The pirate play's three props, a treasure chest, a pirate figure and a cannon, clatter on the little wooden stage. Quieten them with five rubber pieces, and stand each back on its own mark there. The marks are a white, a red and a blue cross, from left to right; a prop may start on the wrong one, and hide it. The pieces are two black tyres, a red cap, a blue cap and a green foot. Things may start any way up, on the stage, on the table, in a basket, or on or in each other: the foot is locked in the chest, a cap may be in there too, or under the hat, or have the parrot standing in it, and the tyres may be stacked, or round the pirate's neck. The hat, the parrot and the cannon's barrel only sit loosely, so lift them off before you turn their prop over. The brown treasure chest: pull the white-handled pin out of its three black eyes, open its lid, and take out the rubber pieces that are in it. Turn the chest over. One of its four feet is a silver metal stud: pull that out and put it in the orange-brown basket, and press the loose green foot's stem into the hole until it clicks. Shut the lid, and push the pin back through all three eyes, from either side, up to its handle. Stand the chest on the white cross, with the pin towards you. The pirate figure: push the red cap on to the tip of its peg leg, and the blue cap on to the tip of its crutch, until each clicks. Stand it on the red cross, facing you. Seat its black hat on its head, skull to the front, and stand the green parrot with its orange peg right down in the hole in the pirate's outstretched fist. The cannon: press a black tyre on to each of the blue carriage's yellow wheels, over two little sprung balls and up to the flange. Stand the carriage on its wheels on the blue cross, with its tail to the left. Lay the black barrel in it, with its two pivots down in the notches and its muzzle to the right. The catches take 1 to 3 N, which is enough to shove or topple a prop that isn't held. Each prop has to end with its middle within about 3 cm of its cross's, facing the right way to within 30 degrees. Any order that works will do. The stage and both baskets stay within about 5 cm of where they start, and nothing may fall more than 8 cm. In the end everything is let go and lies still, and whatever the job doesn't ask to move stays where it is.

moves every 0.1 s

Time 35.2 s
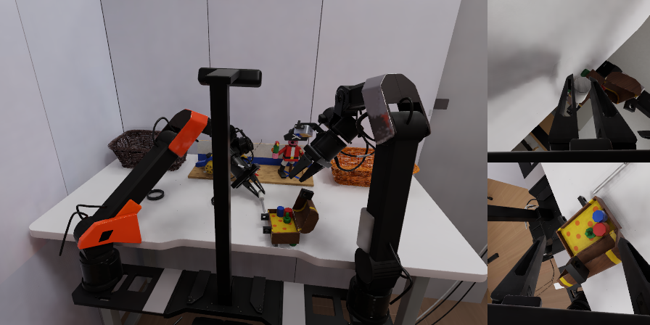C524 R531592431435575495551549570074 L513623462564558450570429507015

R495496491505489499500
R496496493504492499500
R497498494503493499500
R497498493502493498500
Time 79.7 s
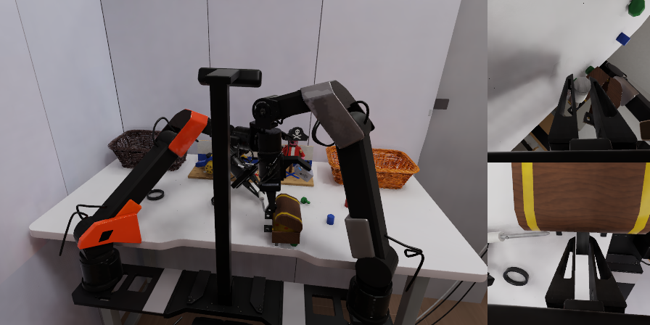C524 R516609423509600499487500401012 L513623462564558450570429507015

R495508501499499489490
R496507501499499491490
R496507501499500491490
R497507501500500490490
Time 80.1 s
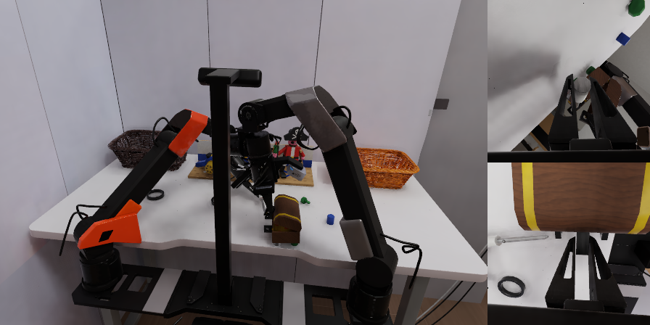C524 R515611423521598498487501401012 L513623462564558450570429507015

R497508501500499489490
R498507501499499493523
R498504501499500497523
R499501501500500499518
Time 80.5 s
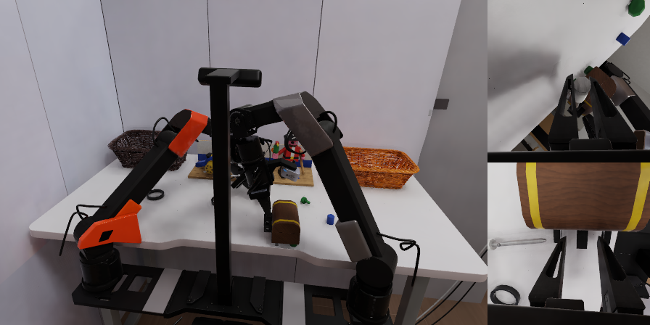C524 R515613423529596497488501401032 L513623462564558450570429507015

hold
hold
hold
hold
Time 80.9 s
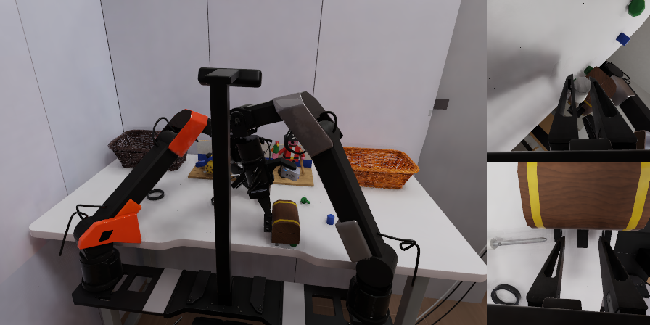C524 R515612423529596497488501401033 L513623462564558450570429507015

hold
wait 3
R504491500500500502500
R507482501500500503500
R512480503499499506500
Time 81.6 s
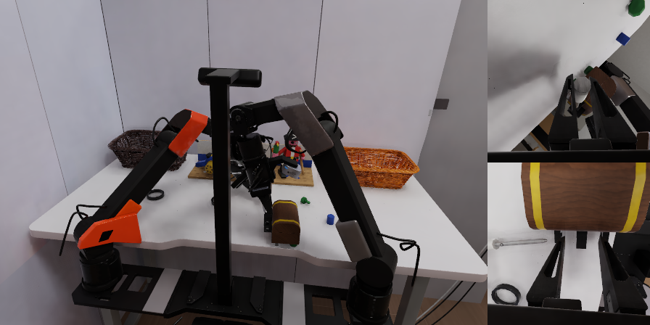C524 R516610423529596497490500401033 L513623462564558450570429507015

R514482505497499510500
R516486510497494513493
R515490513497489514493
R513493514499487513495
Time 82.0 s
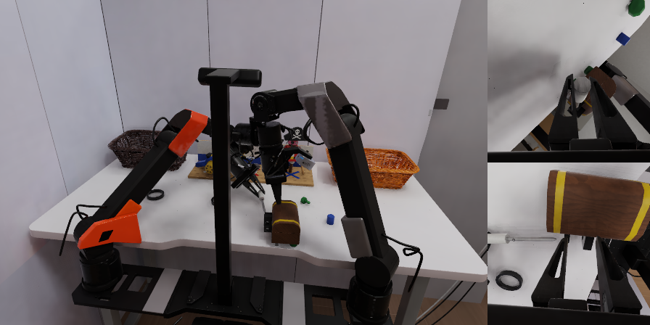C524 R521606427514599495503494400027 L513623462564558450570429507015

R510495515500485511500
R508497514501484509500
R507498514502483507500
R506499513502482506500
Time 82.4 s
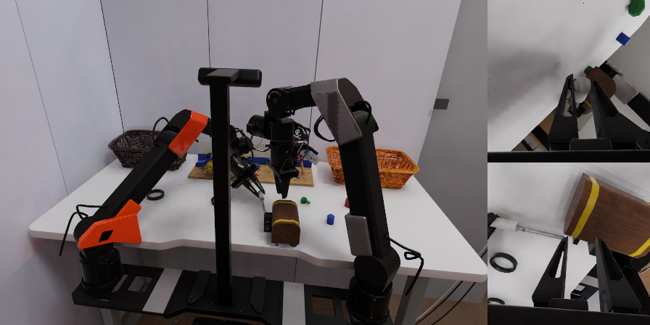C524 R524605433504600498529497404027 L513623462564558450570429507015

R505499512502482505500
R504500512503483504500
R504500511503482504500
R503500511503481503500
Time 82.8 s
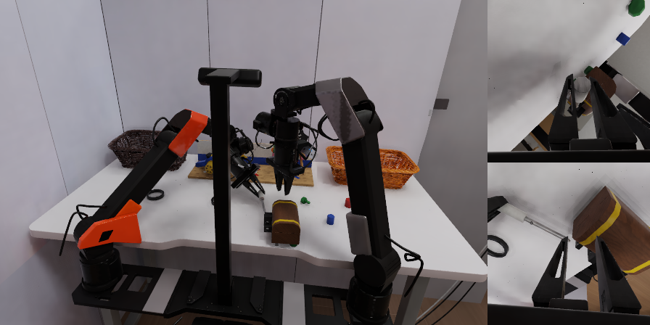C524 R525605438499600501554502416027 L513623462564558450570429507015

R503499510503482502500
R502500510503482501500
R502500510503482501500
R502500509502482501500
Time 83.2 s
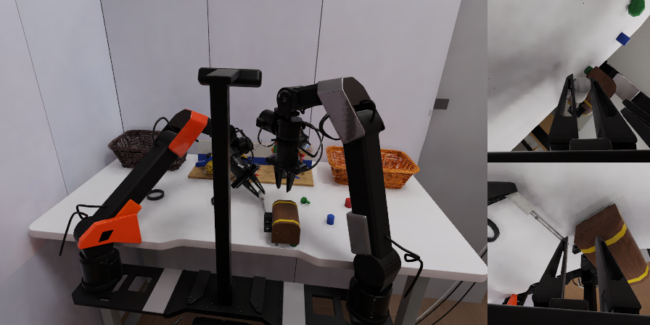C524 R526605441497600505575505434027 L513623462564558450570429507015

R501501508502481500500
R501501508502481500500
R500500508503481500500
R499501508503482499500
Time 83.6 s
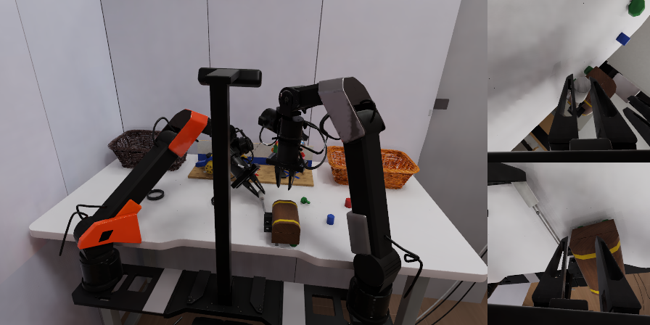C524 R527605444497600507590506458027 L513623462564558450570429507015

R498501507502482499500
R498501506501481499500
R498501505502481499500
R498501504502481498500
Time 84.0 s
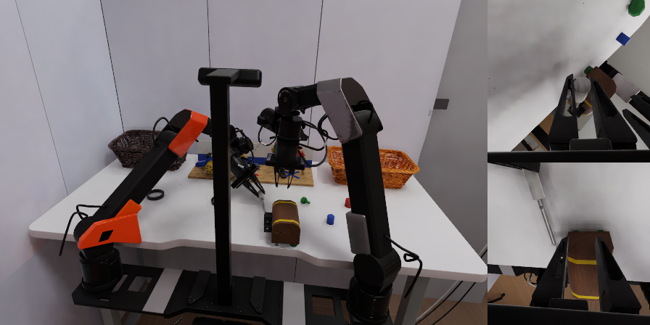C524 R526606446497600508599505484027 L513623462564558450570429507015

R497501503501481498500
R496501502501481498500
R496501502501481498500
R496501500501481498500
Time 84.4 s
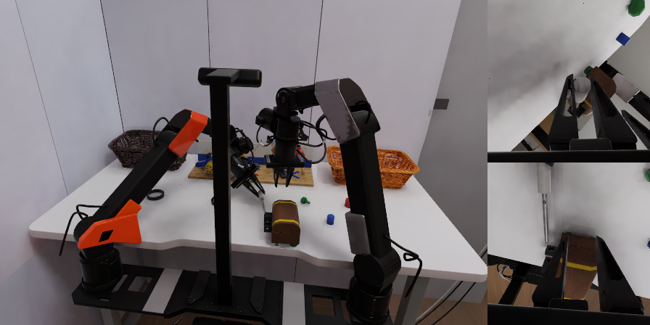C524 R525606447497600509599502511027 L513623462564558450570429507015

R495500499500481498500
R494500498500480498500
R494500498500480498500
R494500496500480498500
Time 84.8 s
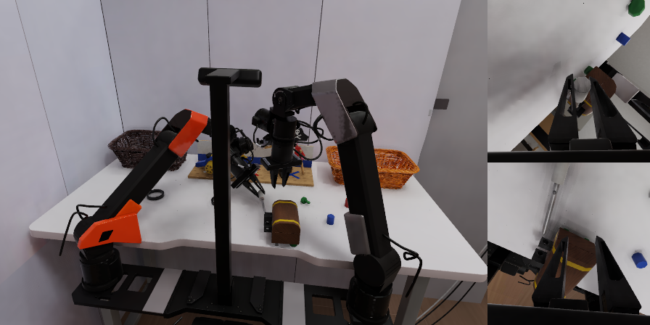C524 R523606446498600509592499539027 L513623462564558450570429507015

R494500495500481497500
R493499494500481497500
R492499493500480498500
R492499492499480498500
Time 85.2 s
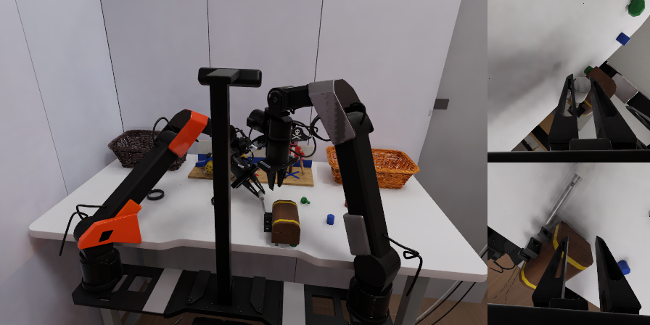C524 R520606444499600508578496563027 L513623462564558450570429507015

R493499490499480498500
R493498489499480498500
R493498487499481498500
R492497485498481498500
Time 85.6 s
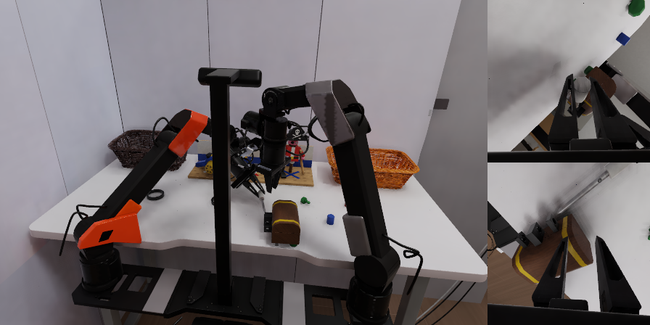C524 R518605439500600506557495582027 L513623462564558450570429507015

R492496484498480498500
R492496482498480499500
R493497480498480499500
R495497479498482499500
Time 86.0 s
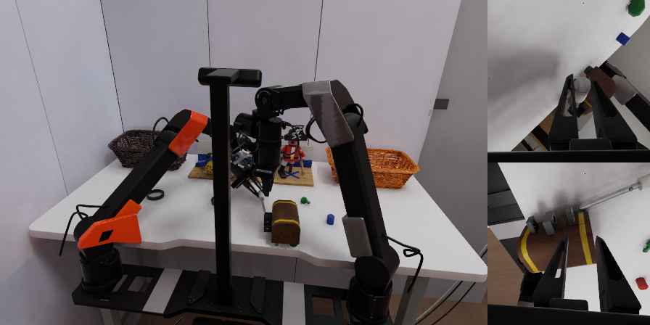C524 R514604433502600504532496595027 L513623462564558450570429507015

R496497481497486499500
R498497483498489500500
R498497488499492500500
R499499490499494501500
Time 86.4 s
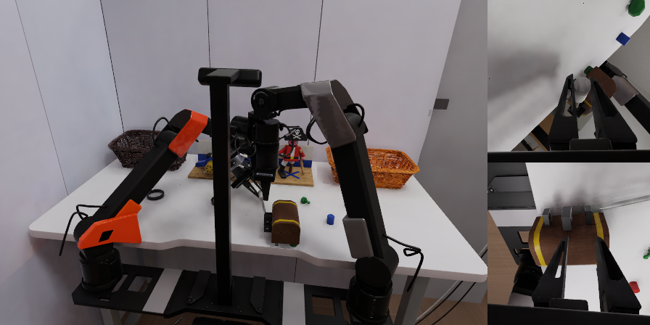C524 R513604427503600501519498598027 L513623462564558450570429507015

R500502492499496501500
R501503492499496500500
R500503492499496500500
R499503492499496501500
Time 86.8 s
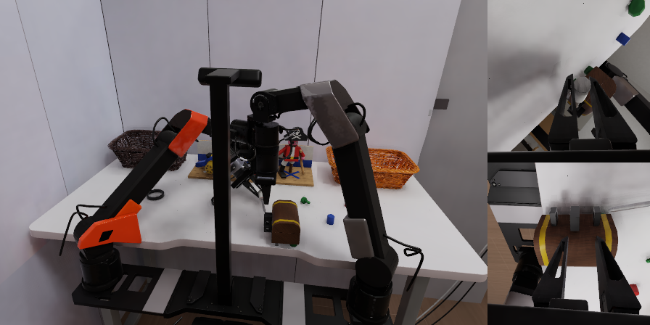C524 R513606425503600500514499599027 L513623462564558450570429507015

R499502494499497501500
R500500496
hold
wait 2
R502508498
